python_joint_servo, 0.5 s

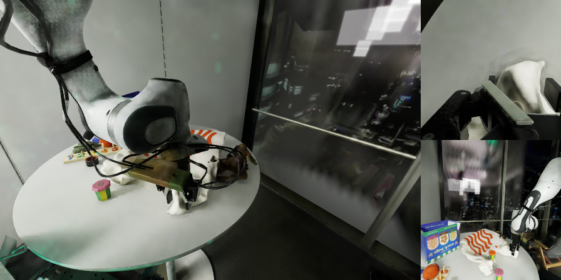R joints -4 -6 -11 -163 -7 158 -12, 354 -96 30, 0 -2 -100, -5 100 -2, 60. Camera 35 -318 426, 83 34 -44, 39 -92 3
arm.servo_j([-0.077, -0.107, -0.197, -2.844, -0.115, 2.764, -0.216])
arm.gripper.move(0.060)

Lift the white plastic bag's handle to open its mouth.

arm.servo_j([-0.059, -0.073, -0.210, -2.827, -0.063, 2.773, -0.255])
arm.gripper.move(0.059)
